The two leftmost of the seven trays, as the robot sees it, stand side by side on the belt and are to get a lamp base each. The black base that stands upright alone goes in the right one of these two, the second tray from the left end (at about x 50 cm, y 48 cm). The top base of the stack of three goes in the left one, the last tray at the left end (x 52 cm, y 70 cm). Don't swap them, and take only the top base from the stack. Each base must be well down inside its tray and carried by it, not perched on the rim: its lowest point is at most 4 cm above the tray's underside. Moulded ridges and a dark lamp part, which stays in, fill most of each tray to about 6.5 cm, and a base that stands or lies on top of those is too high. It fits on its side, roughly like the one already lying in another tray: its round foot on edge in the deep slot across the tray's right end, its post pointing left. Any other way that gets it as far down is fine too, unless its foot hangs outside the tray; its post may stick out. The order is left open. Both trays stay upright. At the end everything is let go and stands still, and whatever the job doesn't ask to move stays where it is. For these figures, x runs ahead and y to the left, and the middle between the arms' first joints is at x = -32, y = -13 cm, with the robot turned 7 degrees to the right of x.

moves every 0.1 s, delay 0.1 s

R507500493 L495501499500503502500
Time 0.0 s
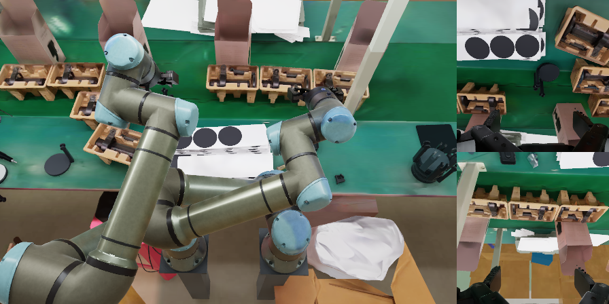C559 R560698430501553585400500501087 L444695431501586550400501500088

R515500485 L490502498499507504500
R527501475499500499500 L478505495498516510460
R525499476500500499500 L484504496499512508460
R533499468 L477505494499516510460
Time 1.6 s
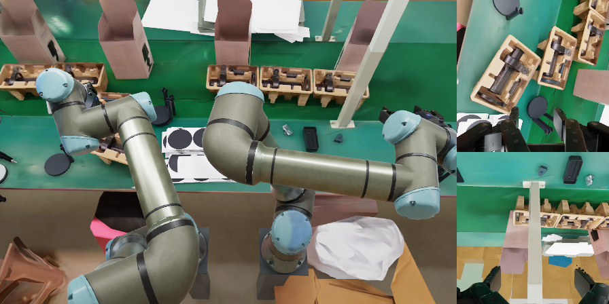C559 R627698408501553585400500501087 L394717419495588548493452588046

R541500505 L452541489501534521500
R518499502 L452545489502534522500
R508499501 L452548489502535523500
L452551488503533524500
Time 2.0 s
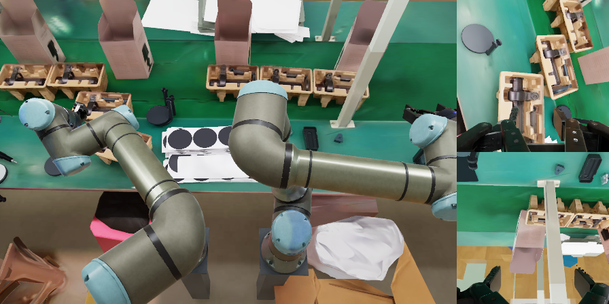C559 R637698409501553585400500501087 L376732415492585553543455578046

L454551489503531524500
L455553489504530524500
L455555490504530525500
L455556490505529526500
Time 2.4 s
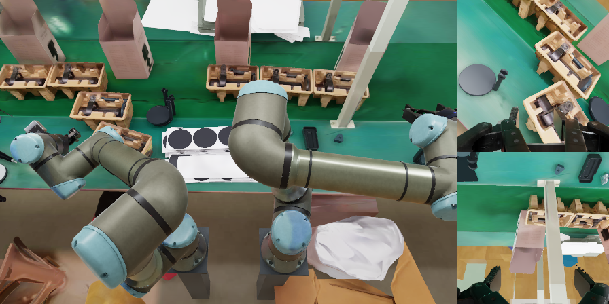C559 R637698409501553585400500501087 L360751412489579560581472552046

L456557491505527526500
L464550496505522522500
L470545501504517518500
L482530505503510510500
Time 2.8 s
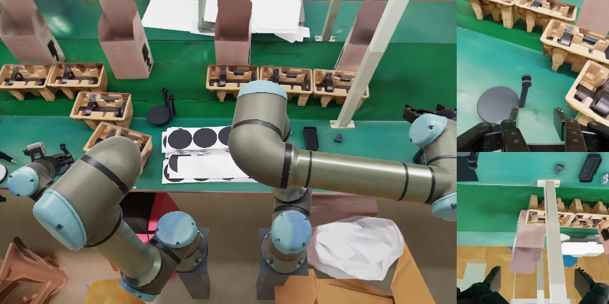C559 R637698409501553585400500501087 L346770410486571569597495524046

L488521506501505506500
L496508504
L498503502
hold
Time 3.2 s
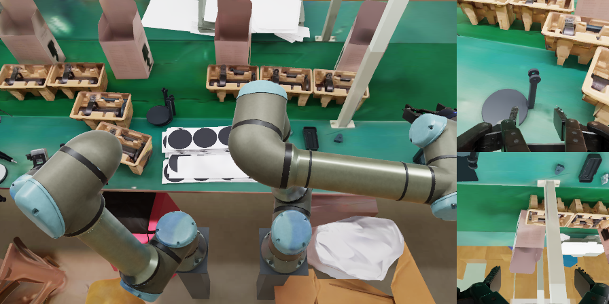C559 R637698409501553585400500501087 L343775411486570570598500520046

hold
L498503504503501500500
L498506507505501501500
L496514515511501502500
L495518520515501503500
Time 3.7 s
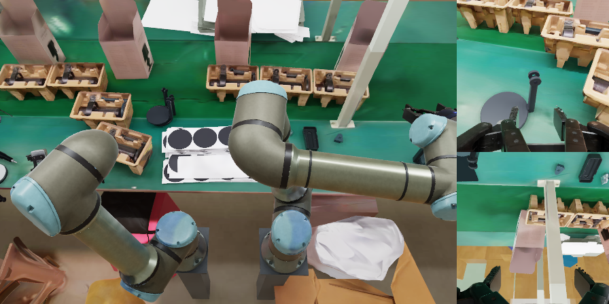C559 R637698409501553585400500501087 L343777414485565574598500519046

L494524525518502503500
L493524526519502503500
L494524526516501503500
L494522526513501502500
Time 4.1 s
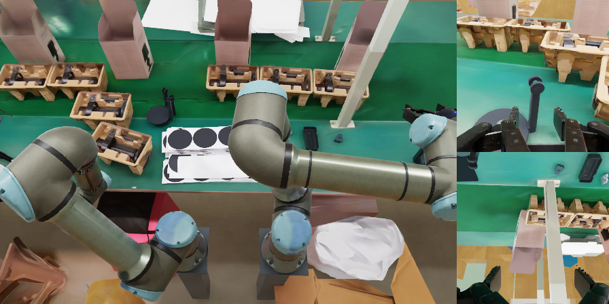C559 R637698409501553585400500501087 L340785423485546588599500517046

L496516524507500501500
L496513523503500500500
L498508516
L497505511
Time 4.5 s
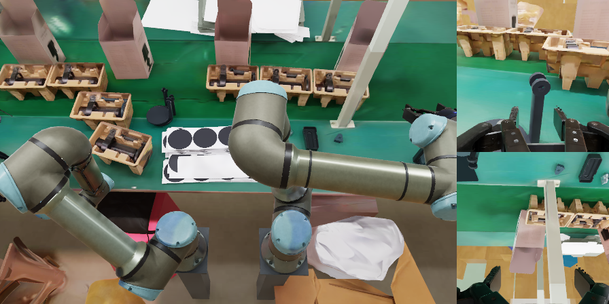C559 R637698409501553585400500501087 L339790431485541590599500517046

L499502504
L499501502
hold
hold
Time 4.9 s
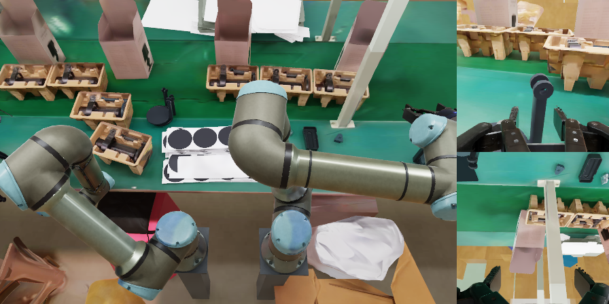C559 R637698409501553585400500501087 L339790432485540590599500517046

hold
L500501500500500500460
L500501500500500500460
L500501500500500500460
L500500500500500500469
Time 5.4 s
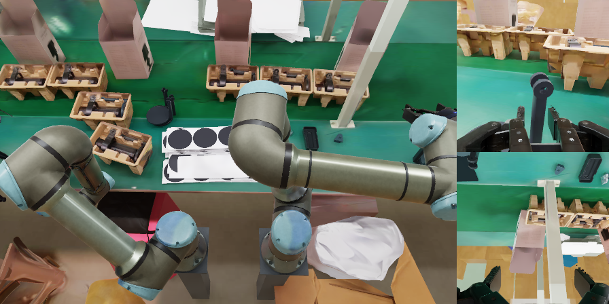C559 R637698409501553585400500501087 L339791432485541590599500517020

L500500500500500500481
L500500500500500500481
L500500500500500500481
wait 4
L500494500
L500489500
L500474500
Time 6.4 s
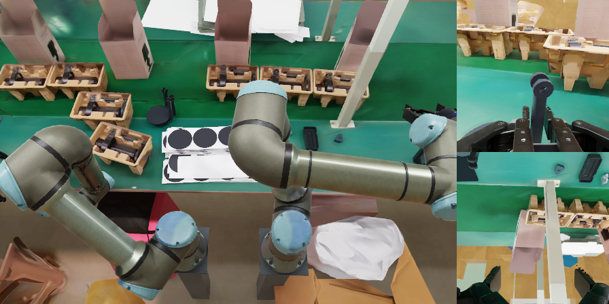C559 R637698409501553585400500501087 L339789432485541590599500517020

L500464500
L500451504500500499490
L501447507500500497490
L501445519500500490490
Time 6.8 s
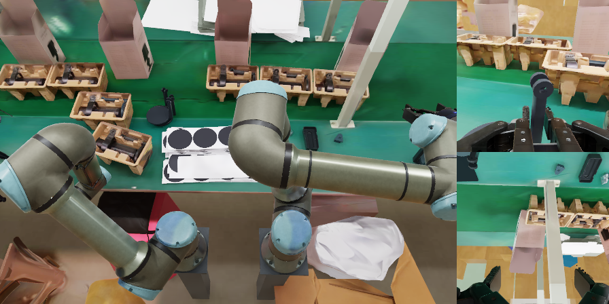C559 R637698409501553585400500501087 L339775433485541590599498517020

L501447527500499485490
L501450541500498478490
L502453547500498475490
L502457553498497471490
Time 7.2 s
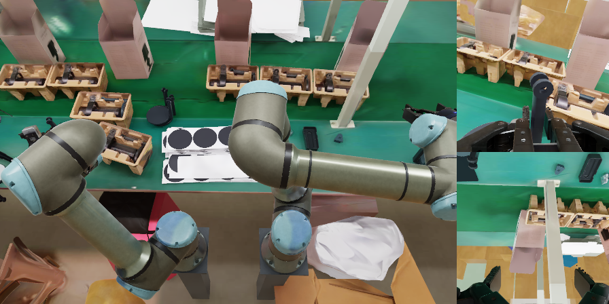C559 R637698409501553585400500501087 L339757446494544589595474519020

L503460554497497471490
L503464556496497470490
L503468559495497469490
L502475563493496466490
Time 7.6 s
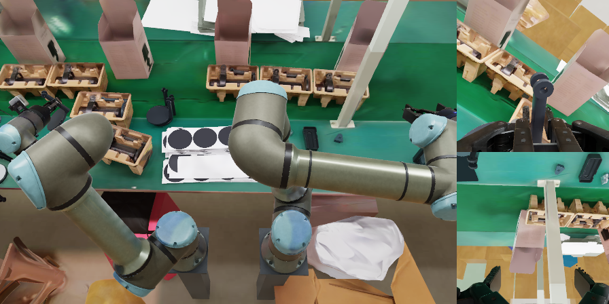C559 R637698409501553585400500501087 L340744466508548587578442525020

L503482565491495465490
L502492566490495465490
L503499567488495465490
L503508566487495466490
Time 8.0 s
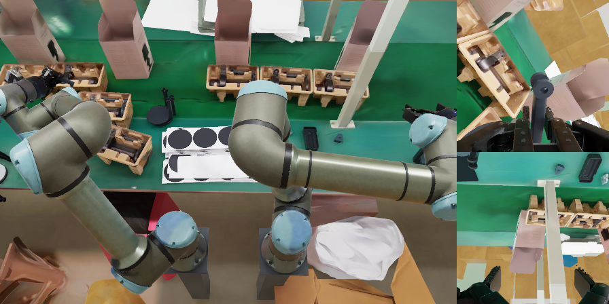C559 R637698409501553585400500501087 L341740490525552582545419538020

L503513566485494467490
L502516557487495472490
L502516550488495476483
L502511533492497484483
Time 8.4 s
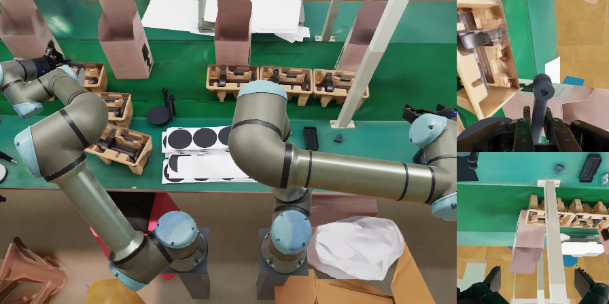C559 R637698409501553585400500501087 L341745511539553575511416554018

L501508523494498489483
L501504510497499495490
L501502505
hold
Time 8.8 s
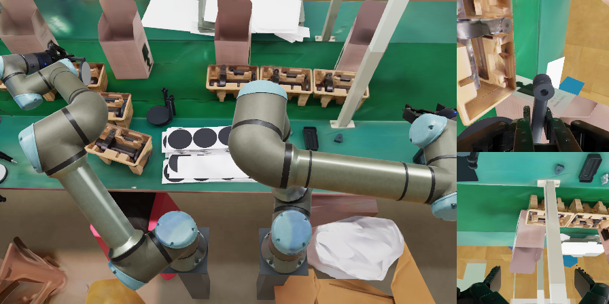C559 R637698409501553585400500501087 L342747517543554573502419559018

hold
hold
L500500508499500500490
L500502516498500500490
L500508534494500499490
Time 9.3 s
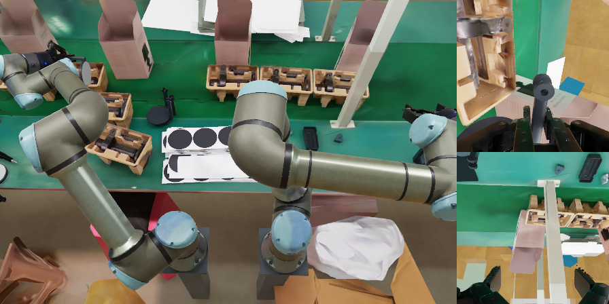C559 R637698409501553585400500501087 L342747519543554572502420559018

L500514546492500498490
L500521546492500498490
L500527536495500498490
L501537519497500499490
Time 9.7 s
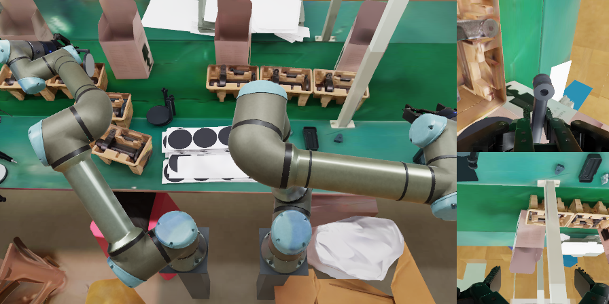C559 R637698409501553585400500501087 L342753534544559567500425566018

L501541511
L500544502
L500544501
L500539500
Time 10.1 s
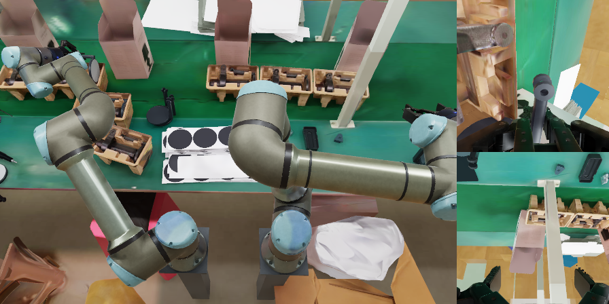C559 R637698409501553585400500501087 L342767537544560567500425567018

L500534500
L500524500
L500518500
L500510500
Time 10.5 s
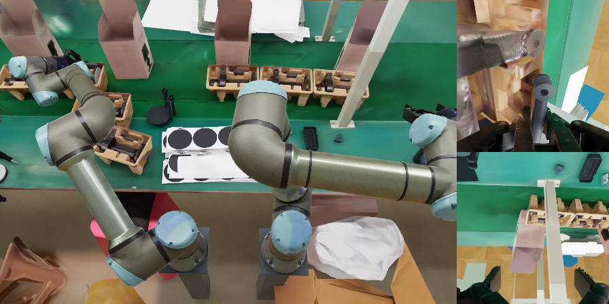C559 R637698409501553585400500501087 L342776537544560567500425567018

L500506500
L500502500
L500502500
L500502500
L500502500
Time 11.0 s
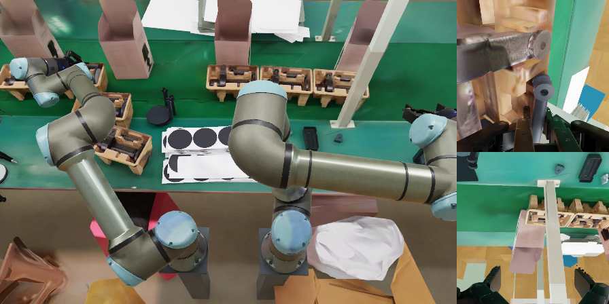C559 R637698409501553585400500501087 L342777537544560567500426567018

hold
hold
hold
hold
L500500500500500500514
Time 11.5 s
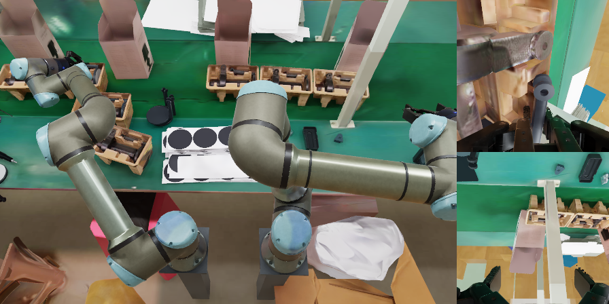C559 R637698409501553585400500501087 L342777537544560567500426567018

L500500500500500500511
L500500500500500500511
L500500500500500500505
hold
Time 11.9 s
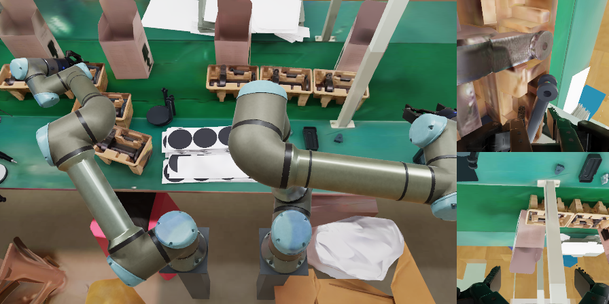C559 R637698409501553585400500501087 L342777537544560567500426567029

hold
hold
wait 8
L499497497
L497493494
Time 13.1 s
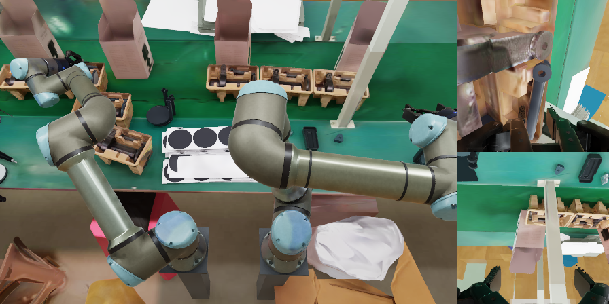C559 R637698409501553585400500501087 L342777537544560567500426567029

L492482487
L487470482
L489459477501501502500
L493454475502502503500
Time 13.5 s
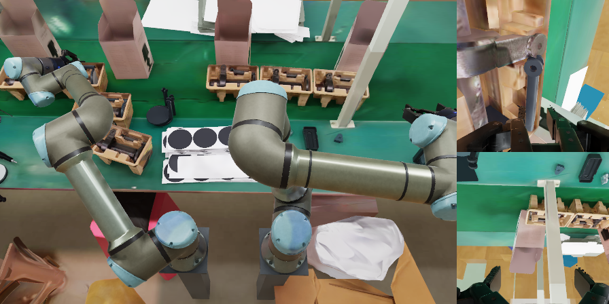C559 R637698409501553585400500501087 L339770531545560566500426567029

L509461471504504508517
L522470468506506512517
L542487464508509518517
L551495463509511521506
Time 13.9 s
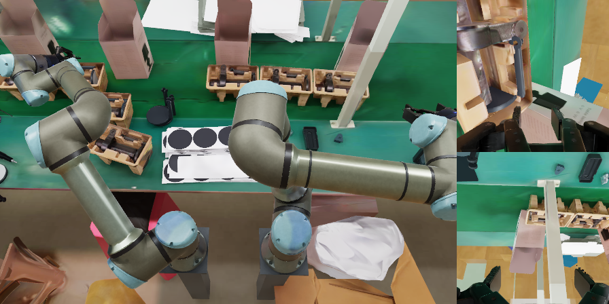C559 R637698409501553585400500501087 L346759520541561567515423561046

L559503462509512523500
L558502462509512524500
L559503462508512524500
L558504462508512524500
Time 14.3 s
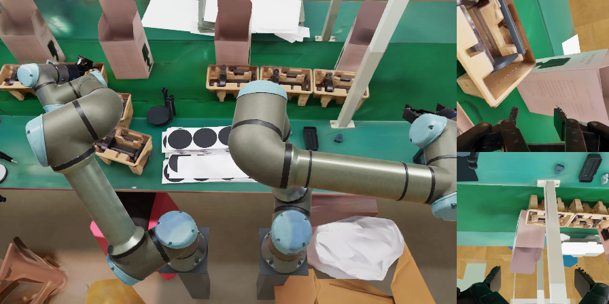C559 R637698409501553585400500501087 L367761506533565569546425548046

L559503462507513524500
L560503461507514525500
L560503460506514525500
L559504461506513525500
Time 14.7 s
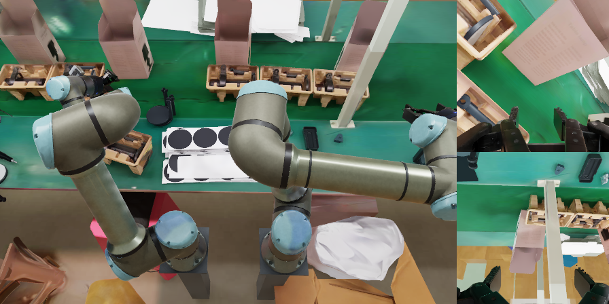C559 R637698409501553585400500501087 L389763492525567570573440532046

L558504462505513524500
L558504462504513524500
L558504462504514524500
L558504462503514524500
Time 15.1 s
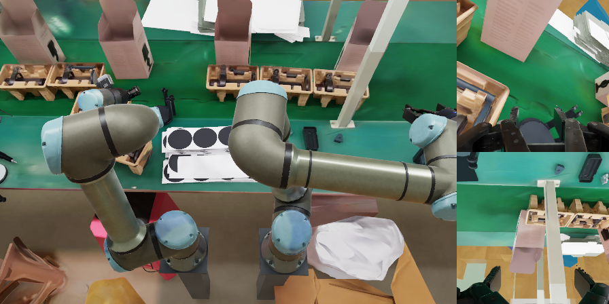C559 R637698409501553585400500501087 L410765478516570570592464515046

L557504463503514523500
L556504464502514523500
L548508473502512520500
L540510482501510516500
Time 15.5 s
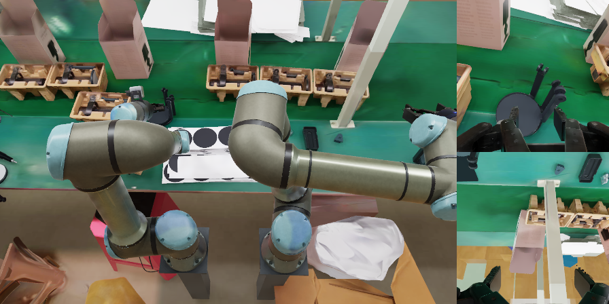C559 R637698409501553585400500501087 L430767465508571570600491497046

L523511494501505509500
L513508500501503505500
L503505503
L501502501
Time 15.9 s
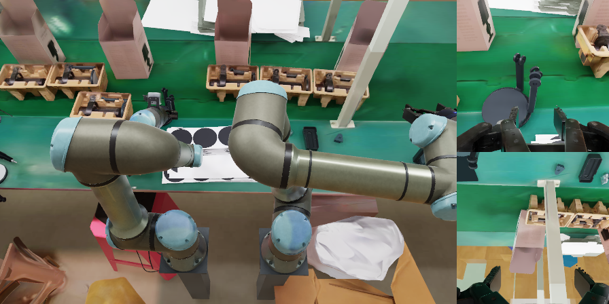C559 R637698409501553585400500501087 L437770464506571570600500492046

hold
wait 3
L500504504502500500500
L500509508504499500500
L500521519510499500500
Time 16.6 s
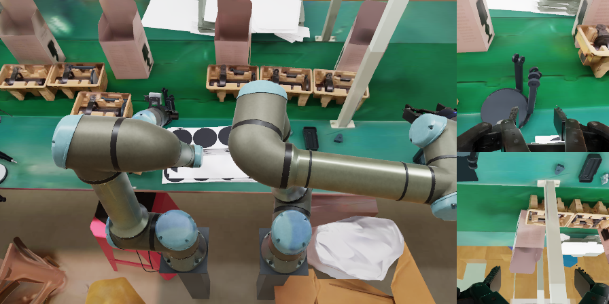C559 R637698409501553585400500501087 L436771465506569572600500492046

L501529526514499499500
L501534530514500499500
L501531530512500499500
L501524527507500500500
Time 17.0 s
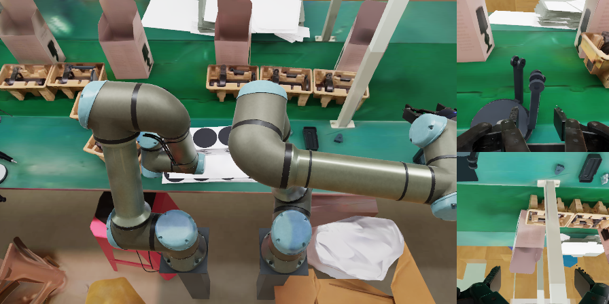C559 R637698409501553585400500501087 L437782475506556582600500493046

L501520524504500500500
L501511517
L501509512
L501503505
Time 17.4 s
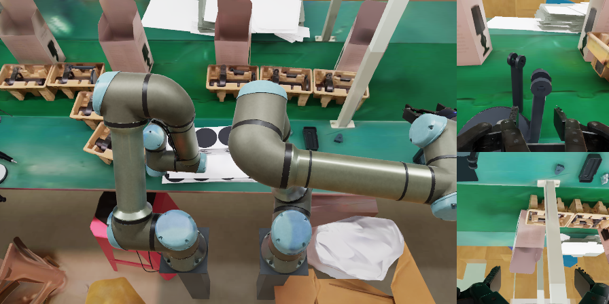C559 R637698409501553585400500501087 L437787482506553584600500493046

L500502502
hold
hold
L500500500500500500460
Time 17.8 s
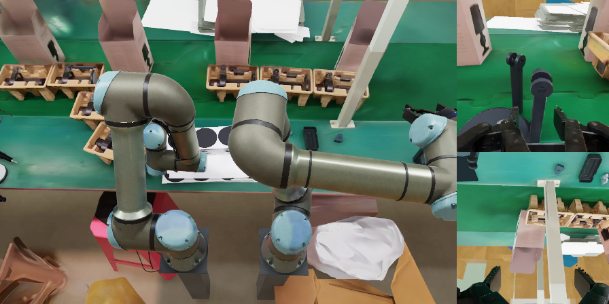C559 R637698409501553585400500501087 L437787482506554584600500493046

L500500500500500500460
L500500500500500500460
L500500500500500500469
L500500500500500500483
